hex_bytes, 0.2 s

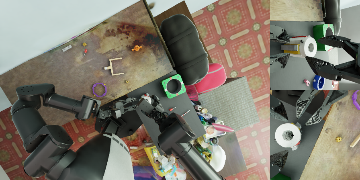R 81 723 -154, -20 97 16, 63 0 78, 72. L 15 760 -166, 86 48 16, 19 -1 -98, 23. Camera 819, 0 99 -11, 100 0 0

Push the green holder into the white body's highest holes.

7F38227C27E981D7C938E7ED7DA7A5800800800C13
